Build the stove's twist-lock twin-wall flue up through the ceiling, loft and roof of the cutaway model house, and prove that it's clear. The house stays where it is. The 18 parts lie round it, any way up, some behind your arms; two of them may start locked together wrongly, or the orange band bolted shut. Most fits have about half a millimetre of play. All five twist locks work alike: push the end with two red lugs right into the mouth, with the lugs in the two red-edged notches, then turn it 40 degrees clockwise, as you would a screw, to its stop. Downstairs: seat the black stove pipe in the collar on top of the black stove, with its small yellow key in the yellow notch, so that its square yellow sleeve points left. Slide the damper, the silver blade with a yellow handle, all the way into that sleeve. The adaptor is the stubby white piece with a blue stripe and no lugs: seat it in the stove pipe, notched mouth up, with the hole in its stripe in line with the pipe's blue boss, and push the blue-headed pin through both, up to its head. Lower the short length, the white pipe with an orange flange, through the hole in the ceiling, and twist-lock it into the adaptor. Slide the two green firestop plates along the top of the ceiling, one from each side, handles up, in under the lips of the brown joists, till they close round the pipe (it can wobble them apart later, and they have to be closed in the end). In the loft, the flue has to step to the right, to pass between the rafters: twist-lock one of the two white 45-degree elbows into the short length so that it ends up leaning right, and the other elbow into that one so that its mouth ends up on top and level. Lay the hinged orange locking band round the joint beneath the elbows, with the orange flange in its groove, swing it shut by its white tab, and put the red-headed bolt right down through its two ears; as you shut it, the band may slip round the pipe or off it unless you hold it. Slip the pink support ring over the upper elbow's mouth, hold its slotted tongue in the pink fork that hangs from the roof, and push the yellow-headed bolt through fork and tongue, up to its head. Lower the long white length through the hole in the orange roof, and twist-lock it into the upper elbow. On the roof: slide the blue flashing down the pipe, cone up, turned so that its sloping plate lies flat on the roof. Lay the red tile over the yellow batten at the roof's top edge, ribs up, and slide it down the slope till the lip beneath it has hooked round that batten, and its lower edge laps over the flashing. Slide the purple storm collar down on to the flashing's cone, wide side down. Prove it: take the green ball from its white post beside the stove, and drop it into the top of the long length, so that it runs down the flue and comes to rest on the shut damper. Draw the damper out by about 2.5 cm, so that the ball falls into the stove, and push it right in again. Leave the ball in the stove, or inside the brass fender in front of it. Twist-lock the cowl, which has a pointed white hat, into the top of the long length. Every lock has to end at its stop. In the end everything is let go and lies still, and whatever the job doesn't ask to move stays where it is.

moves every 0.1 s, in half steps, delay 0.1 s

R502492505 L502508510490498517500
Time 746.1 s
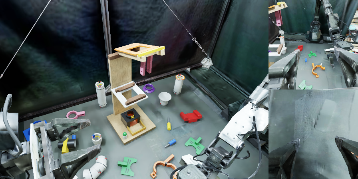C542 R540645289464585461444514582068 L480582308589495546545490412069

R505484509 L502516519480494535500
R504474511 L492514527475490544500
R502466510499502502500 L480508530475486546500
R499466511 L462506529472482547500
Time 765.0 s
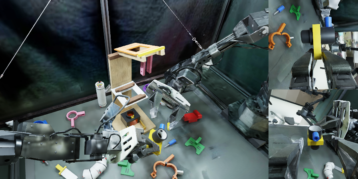C542 R522606330474499403417449523054 L516612316585544530549414488012

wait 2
R498502481
R495506467499498497500
R493506462
R493504464
R488500473
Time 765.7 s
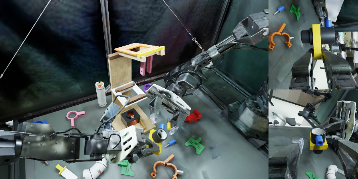C542 R521607325476499403416450522054 L516612316585544530549414488012

R489500480
R490500482
R491498485
R490496484
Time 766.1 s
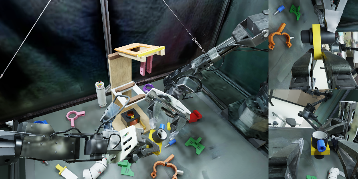C542 R521607321476499403416451522054 L516612316585544530549414488012

R490498484
R491498485
R493498490
R494496495
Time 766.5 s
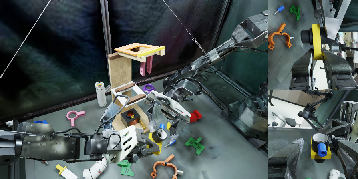C542 R520607319476499403416451522054 L516612316585544530549414488012

R495496497
R494498499
R495498497
R494496499
hold
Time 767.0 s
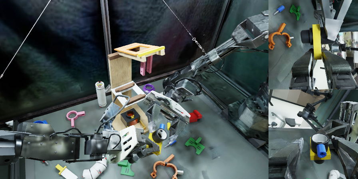C542 R519607319475499403416450522054 L516612316585544530549414488012

hold
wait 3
R500500500500498500460
R500500500500498500460
R500502500500500500460
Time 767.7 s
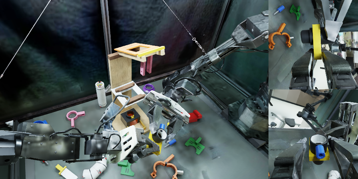C542 R519606319475498403416450522034 L516612316585544530549414488012

R504504500501498498467
R503504499501498498467
R504504500500498500467
R502504501
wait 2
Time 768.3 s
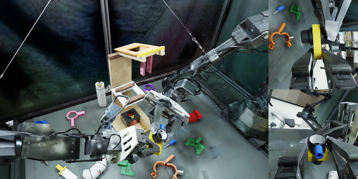C542 R519606319475498403416450522034 L517612316585544530549414488012

hold
L499498502500500500514
L499500502500500500512
L499500502500498500509
R497496503
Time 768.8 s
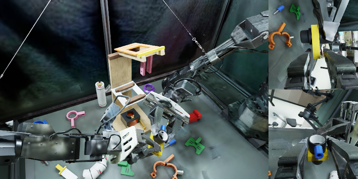C542 R520607319477499403416450520034 L516612316585544530549414487023

R497494501
R497496501
R497494501
hold
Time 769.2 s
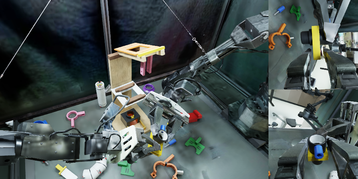C542 R519607319476498403416450521034 L516612317584544530549414488023

hold
hold
hold
hold
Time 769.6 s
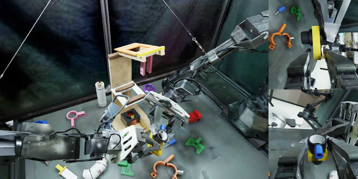C542 R519607319476498403416451522034 L516612317584544531549414488023

R504510544497514492490 L495496497
R508522587494528484490 L489494495
R507524604493534481490 L483490494
R505522599494532484490 L481490493
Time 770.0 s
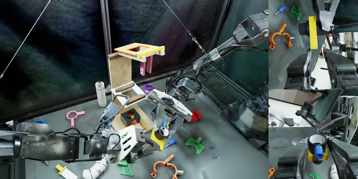C542 R521610329465498406415458533034 L516611316585544530549414488023

R513518583493528486490 L478494494
R517518574493526486490 L477498494
R513522577488530483490 L478496496
R507532580485536480490 L478496499
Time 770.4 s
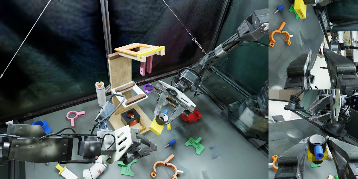C542 R523613342449498414419468549034 L513609314585544530549414487023

R495534564486534478490 L478496501
R487536547486530478490 L478500501
R485534533487522481490 L479500502
R488534525489518482490 L480502500
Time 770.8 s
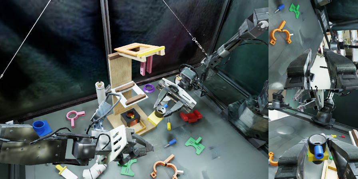C542 R521617351434498425427480565034 L511608314585543529549414487023

R486532525491516485490 L480500500
R486530525491516485490 L480502500
R486530525491514487490 L481500502
R486528525492512488490 L480504504
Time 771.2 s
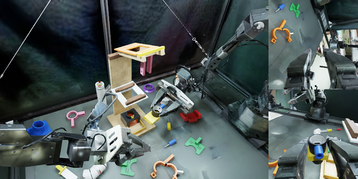C542 R519620354427499431432488572034 L509607313585543529548413487023

R485528524494510489490 L483506512505500504500
R481526522493510490490 L485512517510502507500
R479522521494510493490 L486516525512502508500
R476518524496510494490 L488518525512502508500
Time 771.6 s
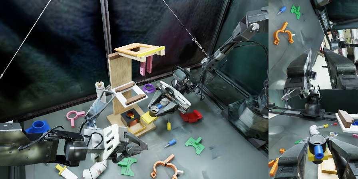C542 R516624357423500436436494577034 L507606315585543530550415481023

R474516523496508494490 L487522529514502508500
R469512523495508496490 L485526533516502509500
R468512523497508497490 L483530536517504512500
R467512524497508497490 L481534542518506513500
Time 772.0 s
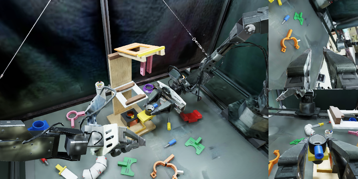C542 R512625360420501440440497580034 L506609320584544533553421470023

R466510522499506497490 L476542553525508518500
R464508521498506499490 L470548561532510521500
R465506519 L463556571537510524500
R466504517497504501490 L457560579541512525500
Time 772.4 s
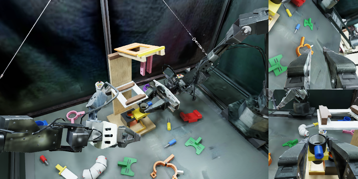C542 R507626364418501443443498582034 L502615329581546536558437449023

R466504515 L447568581540512527500
R466504515497504501490 L442570579539512529500
R469504514 L435570578538512528500
R470502513 L431572574537512530500
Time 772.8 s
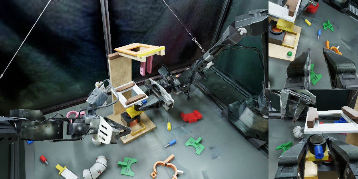C542 R502626367416500445445498584034 L494625344577548542561466428023

R470502513500502500490 L430566567534510527500
R470504513498504499490 L431562559530508525500
R473502512 L439552547524506520500
R474504508499502502490 L448544538519504515500
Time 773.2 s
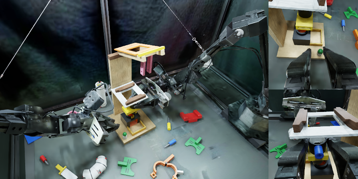C542 R498625369415500447447499585034 L483634355572550548558495419023

R481502502 L467528518509500509500
R489504499 L480518504
R495502497 L491512496
R495502497 L492510494
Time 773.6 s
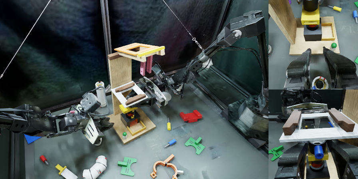C542 R496625370414499448448499586034 L480637358570550550557502418023

R494502495 L494508495
R495502497 L494508495
R495502496 L495506497
L496504498
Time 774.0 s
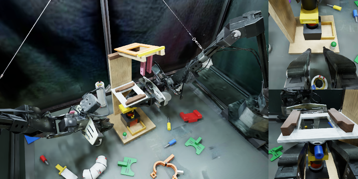C542 R495626370414499448448499586034 L480638357570551550557501418023

hold
hold
hold
hold
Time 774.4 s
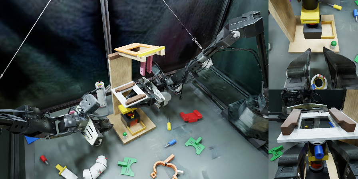C542 R495626370415499448448499585034 L479638357570551550558501419023

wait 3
R500504500499500497490
R501504498
R501506498500500496490
R501510498
R502510496501498494490
R502512496
R501506498
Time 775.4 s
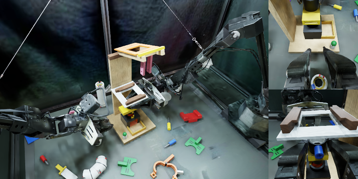C542 R495627369415502447447499585034 L479638357570551550558501419023

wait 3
R498504499
R498504499
R498506499498500499490
R498506499496500500490
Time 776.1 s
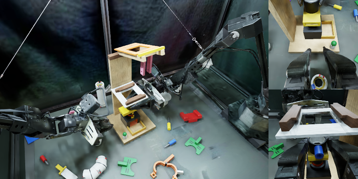C542 R495628369415502447447500585034 L479638357570551550558501419023

R498504499
hold
hold
hold
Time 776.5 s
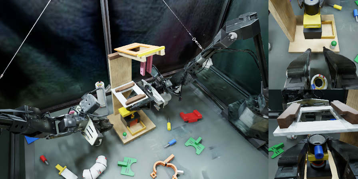C542 R495629369415501447447501585034 L479638357570551550558501419023

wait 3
R502500501503500499490
hold
hold
R502496501
R502496501
R502496501
R503494499
R501496503
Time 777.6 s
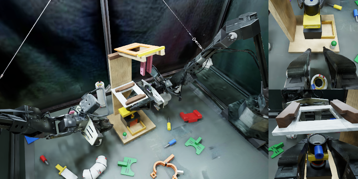C542 R495629369415502447447501585034 L479638357570551550558501419023

hold
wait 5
R501502498501500498490
R501504498503502497490
R500506500
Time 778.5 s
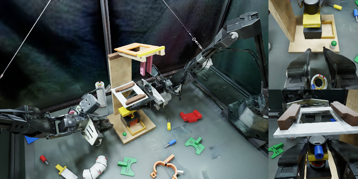C542 R495629369415503447447500585034 L479638357570551550558501419023

R500508500
R500506500
R499506497
R501504498
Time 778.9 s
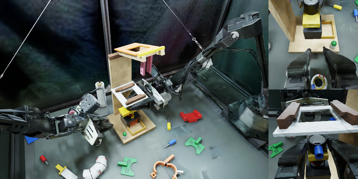C542 R495629369415503448448500585034 L479638357570551550558501419023

R501506498
R498504499
R499504497
R500506496
R499504497
R501506498
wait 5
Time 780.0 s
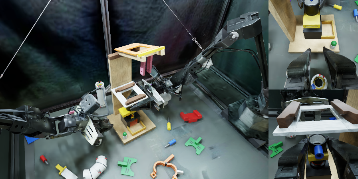C542 R495630369415504448448500585034 L479638357570551550558501419023

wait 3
R499504502498498499490
R499510506497496501490
R499512506
R497516505
